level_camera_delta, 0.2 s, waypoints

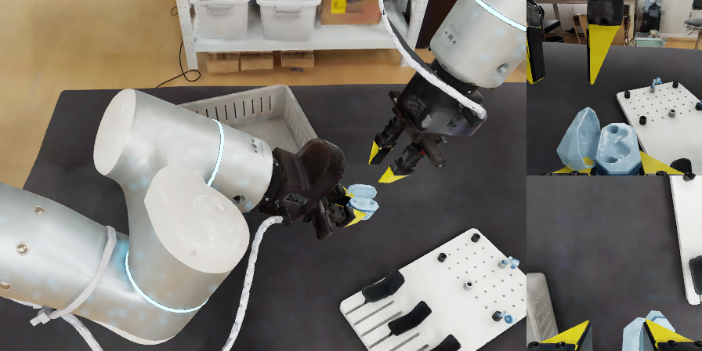R 173 493 446, -34 94 -4, 26 5 -96, 33. L 132 540 402, 80 58 15, 19 0 -98, 23. Camera 681, -1 75 66, 100 1 0

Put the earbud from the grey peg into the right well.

R576530483514472494499 L500500500500498500477
